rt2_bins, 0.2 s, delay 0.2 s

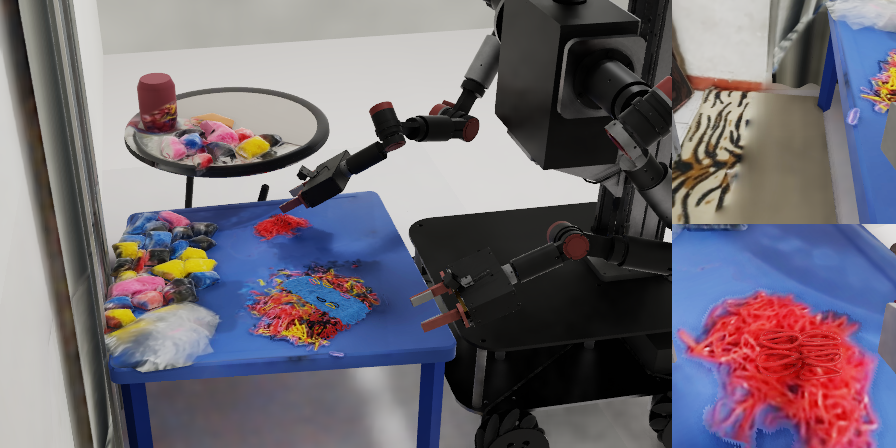R 542 -177 79, 73 -35 -59, -43 -90 0, 70. L 390 397 141, 93 -1 -37, -1 -100 1, 70. Camera 810 1720 1118, -17 -85 -50, -98 19 0

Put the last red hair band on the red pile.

0 115 134 138 128 128 127 2 128 128 128 128 128 128 0
